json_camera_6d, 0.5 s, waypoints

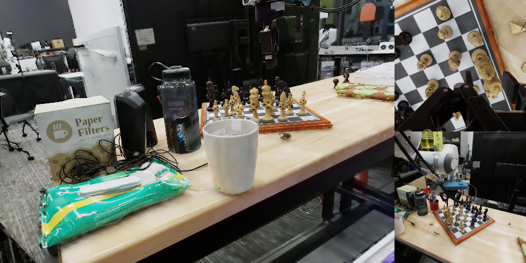R 212 -194 738, 13 94 31, -43 33 -84, 42. Camera 266, -9 -94 -33
{"arm": {"position": [0.212, -0.194, 0.738], "rotation": [0.893, 0.024, -0.449, -0.431, 0.334, -0.838], "gripper": 0.042}}

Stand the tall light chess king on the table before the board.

{"arm": {"position": [0.200, -0.192, 0.737], "rotation": [0.909, 0.052, -0.413, -0.405, 0.335, -0.851], "gripper": 0.042}}
